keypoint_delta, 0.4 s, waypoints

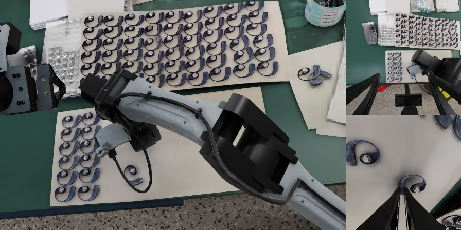R -210 706 258, -10 99 0, -48 -5 87, 13. L -324 421 250, 0 88 47, 100 -2 4, 98. Camera 732, -18 90 40, 98 20 0

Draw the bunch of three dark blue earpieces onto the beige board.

R500514501486496486493500479 L500500500
